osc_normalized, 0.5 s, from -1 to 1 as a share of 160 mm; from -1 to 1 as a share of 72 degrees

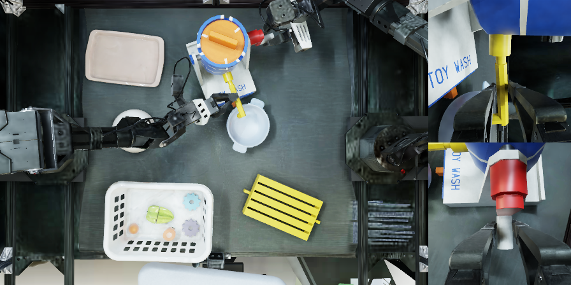R 286 -124 108, -21 61 -76, 94 34 1, 17. L 136 -42 97, 50 -83 -25, 7 -25 96, 13. Camera 8 16 870, 1 -1 -100, 0 -100 1

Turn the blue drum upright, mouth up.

[0.000, 0.001, 0.005, 0.000, 0.000, 0.000, 1.00, -0.225, -0.033, 0.037, 0.024, -0.006, -0.046, 1.00]
